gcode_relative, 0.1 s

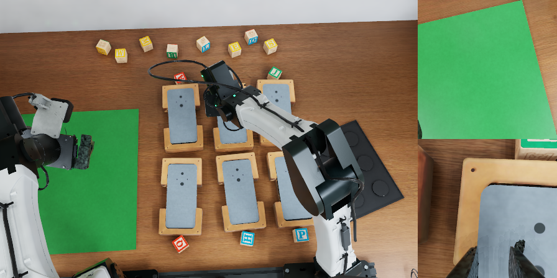R 466 -23 56, 52 8 -85, 9 -100 -4, 16. L 295 319 210, 47 -10 -87, -20 -98 1, 99. Camera 17 32 916, 36 -2 -93, -4 -100 0

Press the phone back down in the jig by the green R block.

T1 G91 G1 X0.6 Y-0.8 Z-0.7 A0.1 B0.1 C0.1 S15.6
T2 G91 G1 X0.0 Y0.0 Z0.0 A0.0 B0.0 C0.0 S99.8
